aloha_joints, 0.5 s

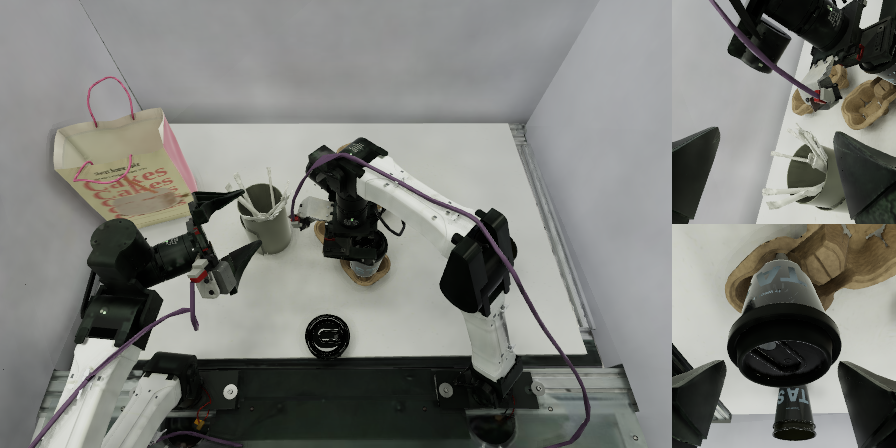R joints 45 121 115 -86 0 -41, 281 -64 137, -1 -2 -100, 100 -7 -1, 95. L joints -7 37 37 -5 57 58, 227 157 303, 45 -89 -4, -53 -24 -82, 94. Camera -112 10 854, 52 -1 -86, 0 -100 1
[-0.119, 0.637, 0.643, -0.082, 0.999, 1.016, 0.99, 0.784, 2.108, 2.010, -1.505, 0.004, -0.722, 1.00]

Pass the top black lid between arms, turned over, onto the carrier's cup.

[-0.119, 0.637, 0.643, -0.082, 0.999, 1.016, 1.00, 0.736, 1.991, 2.064, -1.559, -0.059, -0.777, 1.00]
